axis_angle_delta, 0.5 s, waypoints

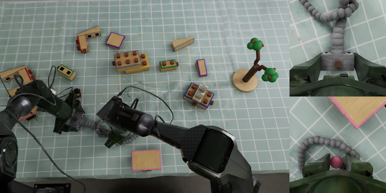R 203 56 31, 2 3 -100, -75 66 0, 29. L 260 222 20, -11 -34 -94, -95 31 0, 63. Camera 3 -12 856, 38 -1 -93, -3 -100 0

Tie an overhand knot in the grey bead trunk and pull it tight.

right position: -0.7 -5.5 4.9; rotation: 0.77 -0.56 -0.32 2.7; gripper: 0.0
left position: 0.0 0.0 0.0; gripper: 2.2
